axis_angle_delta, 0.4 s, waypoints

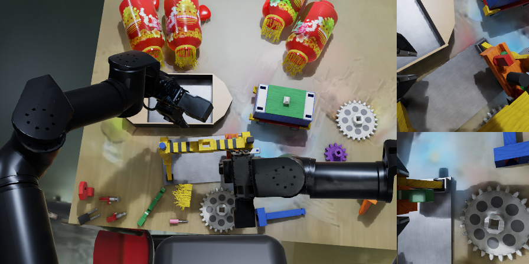R 320 -81 111, 26 -1 -97, -5 100 -3, 50. L 453 53 103, -17 -31 -93, -85 52 -2, 24. Camera 155 20 1162, 24 0 -97, 0 -100 0

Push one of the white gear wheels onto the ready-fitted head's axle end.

right position: -1.4 -0.2 4.0; rotation: 0.96 -0.04 -0.26 2.8; gripper: 5.1
left position: 0.0 0.0 0.0; rotation: -0.13 -0.29 0.95 0.1; gripper: 2.6
